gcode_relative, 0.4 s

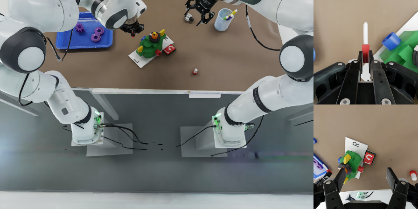R 446 -167 194, -4 42 -91, -53 -78 -34, 78. L 419 140 107, 18 -1 -98, -7 -100 -1, 12. Camera -281 14 1001, 31 -1 -95, 1 -100 1

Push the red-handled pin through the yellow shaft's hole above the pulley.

T1 G91 G1 X0.0 Y0.0 Z0.0 A0.0 B0.0 C0.0 S78.2
T2 G91 G1 X-34.0 Y-24.9 Z13.3 A-0.7 B-1.7 C-9.9 S0.0
